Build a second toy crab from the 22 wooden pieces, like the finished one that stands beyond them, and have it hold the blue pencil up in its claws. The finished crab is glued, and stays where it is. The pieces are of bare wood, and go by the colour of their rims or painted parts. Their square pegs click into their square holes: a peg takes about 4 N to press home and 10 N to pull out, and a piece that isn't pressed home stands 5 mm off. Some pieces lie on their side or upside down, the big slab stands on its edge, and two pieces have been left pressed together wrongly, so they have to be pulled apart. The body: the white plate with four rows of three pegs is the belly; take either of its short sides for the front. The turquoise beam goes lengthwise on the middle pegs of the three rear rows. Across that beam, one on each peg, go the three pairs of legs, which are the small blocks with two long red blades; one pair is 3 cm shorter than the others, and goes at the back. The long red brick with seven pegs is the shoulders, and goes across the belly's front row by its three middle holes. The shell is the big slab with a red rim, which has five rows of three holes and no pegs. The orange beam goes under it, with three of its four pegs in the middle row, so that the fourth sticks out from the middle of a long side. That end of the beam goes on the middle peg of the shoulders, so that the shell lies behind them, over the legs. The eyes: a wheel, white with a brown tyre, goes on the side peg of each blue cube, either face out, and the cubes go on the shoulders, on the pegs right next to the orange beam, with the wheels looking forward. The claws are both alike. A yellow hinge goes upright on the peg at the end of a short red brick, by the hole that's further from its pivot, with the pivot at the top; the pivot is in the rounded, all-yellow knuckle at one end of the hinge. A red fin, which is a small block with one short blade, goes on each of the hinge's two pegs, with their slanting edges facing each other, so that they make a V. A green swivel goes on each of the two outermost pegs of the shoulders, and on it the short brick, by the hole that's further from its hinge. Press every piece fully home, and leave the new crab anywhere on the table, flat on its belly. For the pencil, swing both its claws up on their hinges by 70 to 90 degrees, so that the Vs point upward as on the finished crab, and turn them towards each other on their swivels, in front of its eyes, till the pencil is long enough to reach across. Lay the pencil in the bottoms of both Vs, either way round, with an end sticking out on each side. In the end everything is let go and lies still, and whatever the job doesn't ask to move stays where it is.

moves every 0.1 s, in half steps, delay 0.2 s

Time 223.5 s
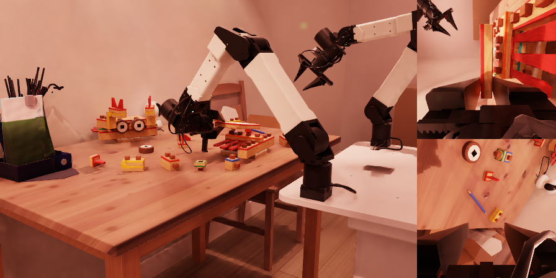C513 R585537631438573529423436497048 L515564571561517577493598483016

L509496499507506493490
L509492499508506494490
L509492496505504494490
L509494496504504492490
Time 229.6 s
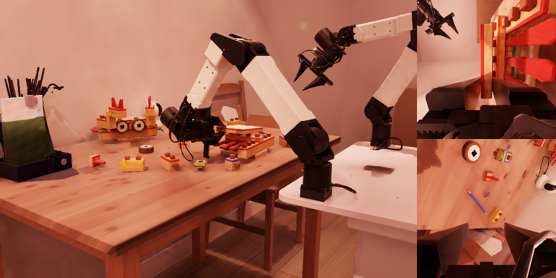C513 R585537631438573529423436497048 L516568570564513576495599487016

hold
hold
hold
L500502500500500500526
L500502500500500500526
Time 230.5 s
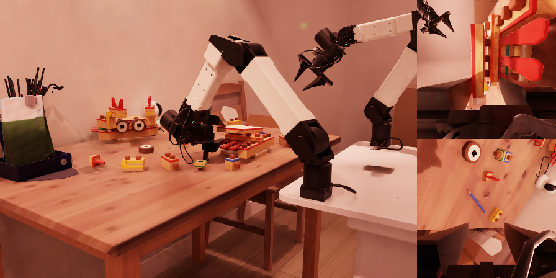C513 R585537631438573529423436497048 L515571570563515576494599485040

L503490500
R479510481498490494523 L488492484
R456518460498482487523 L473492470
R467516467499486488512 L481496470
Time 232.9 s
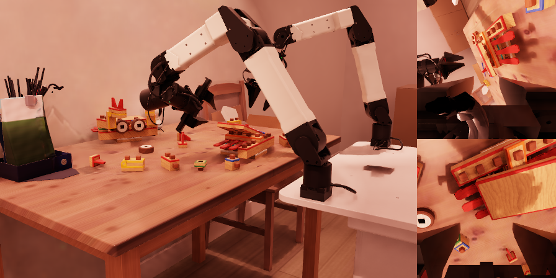C513 R544554592474597499426479436070 L504552544553545572446583488040

R474524464507478483500 L494480472496500525500
R477526465509476481500 L494482472494498526500
R464524464510474480500 L495482466492498530500
R475524469509478481500 L493480473496498525500
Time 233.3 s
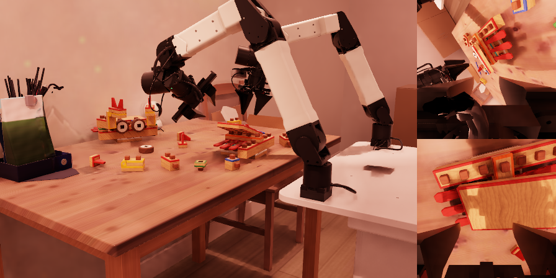C513 R535557585484599499436489424070 L503549538543556571431571486040

R485532469508480480500 L493480470494496526500
R477536472509478481500 L493478463493494532500
R488542479507484485500 L491468457494492539500
R507538493505492489500 L490470458492490540500
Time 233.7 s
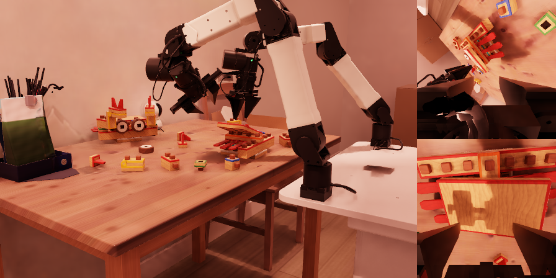C513 R528561578491600502447497415070 L502545532530565570419556482040

R508526504503500493500 L490472458491490539500
R505524504 L487472458491488539500
R505524504 L487472458493486537500
R508526504503500493500 L487470458493484537500
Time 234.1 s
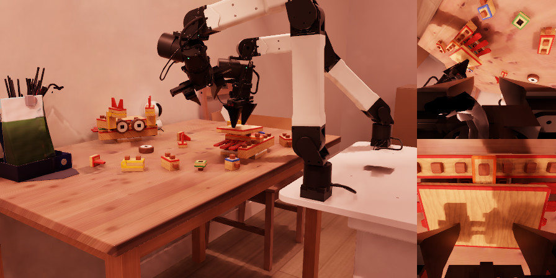C513 R528566577495600503450500413070 L500540524508573568409533475040

R508532504503500490500 L487470458493484537500
R511538505502500489500 L487468458493482537500
R512542503502500489500 L487468458494482536500
R512548503502500486500 L485468459494480536500
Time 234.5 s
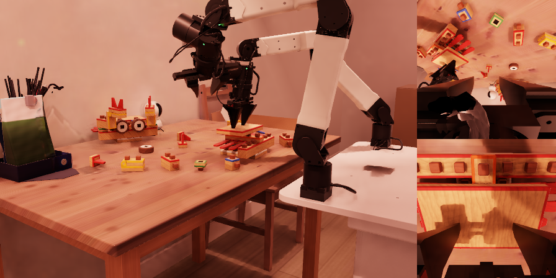C513 R528566577495600503450500413070 L498536518486574566406511467040

R515554504501500484500 L485468459493478535500
R515560504503500483500 L487466458494478536500
R515558504501500484500 L487466458496478535500
R512554503502500486500 L487464458496476535500
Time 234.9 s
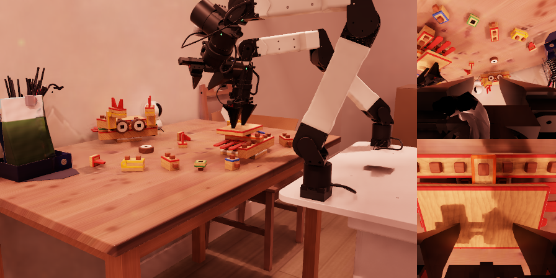C513 R528566577495600503450500413070 L496530509459570559412485456040

R510540503502500489500 L490474473498484521500
R508528504501500492500 L493484487500492510500
R510522503501500492500 L498494497
R510524503501500492500 L498494497
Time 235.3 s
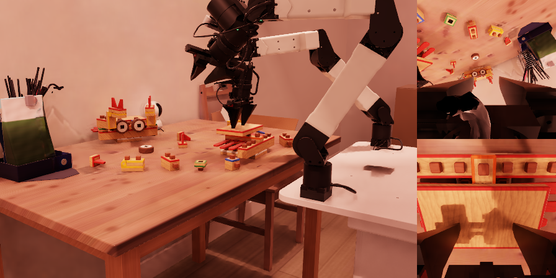C513 R528566577495600503450500413070 L494526504444563554419472449040

R510518503503500493500 L498494497
R508512504503500493500 L499494498
R508508504 L499494498
R508504504502500496500 L499496498
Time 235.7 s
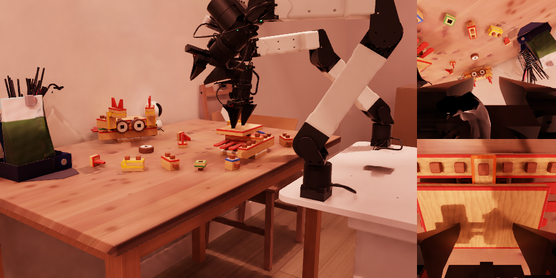C513 R528566577495600503450500413070 L494526504443563553419471448040

R506498505
R505494504
R505496504502500499500
R508506504
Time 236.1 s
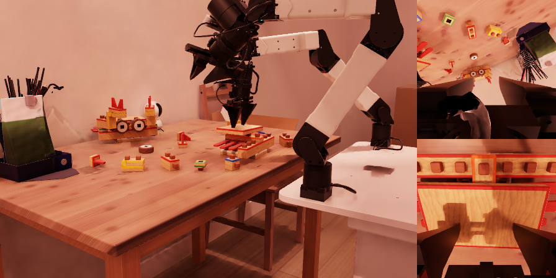C513 R527564577494600503450499413070 L494526504443563553420471448040

R505508504
R502504503
R505504504
R505506504
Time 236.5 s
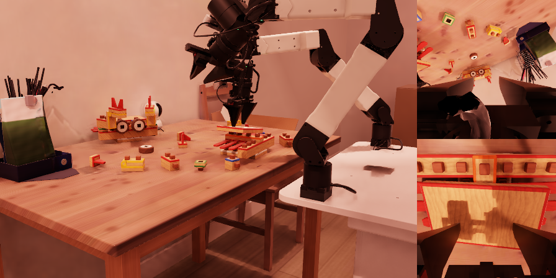C513 R528565577495600503450500413070 L494526504443563553420471448040

R502504503
hold
R503504500
R503506500
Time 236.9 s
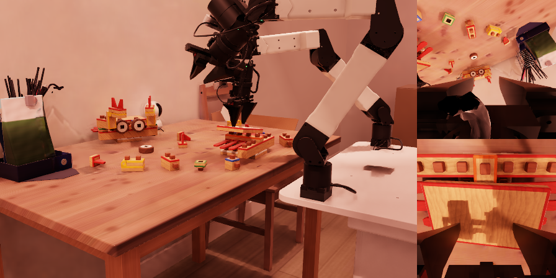C513 R528565577495600503450500413070 L494526504443563553420471448040

R503504500
hold
hold
R500506500
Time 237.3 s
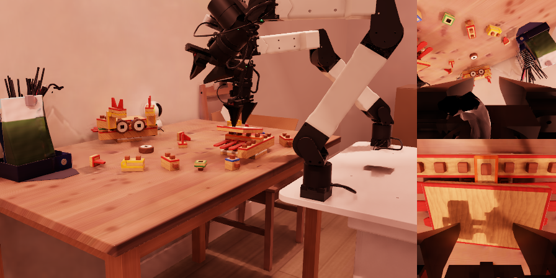C513 R528565577496600503450501413070 L494526504443563553420471448040

R500510500
R498512501
R497514500
R500518500499502498500
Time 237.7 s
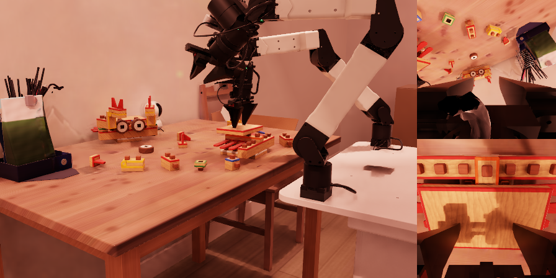C513 R529566577496600503450501413070 L494526504443563553420471448040

R500526500499502496500
R502532499500500493500
R504538499500500493500
R504546499500500490500
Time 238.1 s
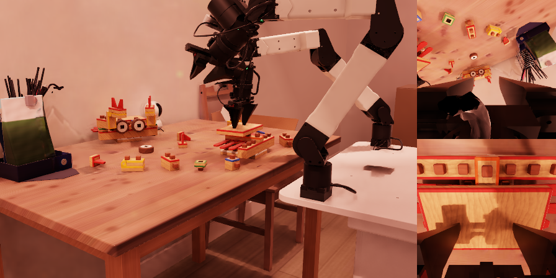C513 R529566577496600503450501413070 L494526504443563553420471448040

R506552498500500490500
R509560499501500487500
R509564499501500487500
R509560499501500487500
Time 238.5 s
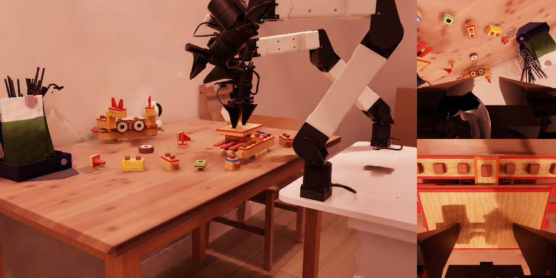C513 R529566577496600503450501413070 L494526504443563553420471448040

R507558500499500488500
R504536499500500493500
R502514499500500497500
R498500501500500500500
R497484500500500503500
R500488500
R500492500
R500496500
R498496501
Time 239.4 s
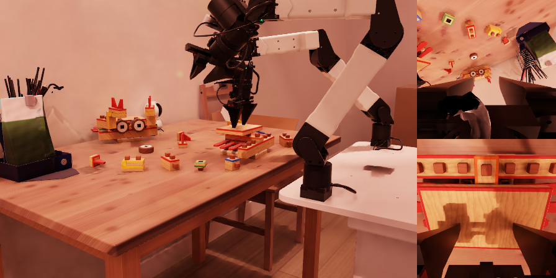C513 R529566577496600503450501413070 L494526504443563553420471448040

R498496501
R500494500
R499496498
R499496498
R499496498
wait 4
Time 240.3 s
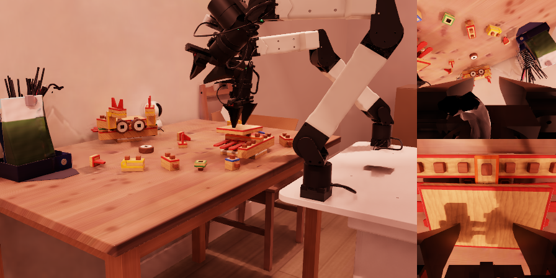C513 R528566577496600503450501413070 L494526504443563553420471448040

hold
R500506500
R500512500
R500514500500500497500
R502512499
